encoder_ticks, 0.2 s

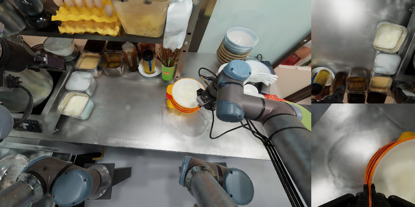R joints 74 -108 133 -118 -86 43, 364 -250 153, 7 4 -100, 85 53 8, 6. L joints 72 -125 112 -103 -82 -15, 380 362 426, 48 -1 -88, 0 100 -1, 87. Camera 74 3 769, 44 -1 -90, -1 -100 0
2895,816,3566,704,1069,2541,6,2871,621,3319,871,1116,1872,87

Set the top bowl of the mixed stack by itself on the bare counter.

2844,750,3583,712,1129,2495,0,2871,621,3319,871,1116,1872,87
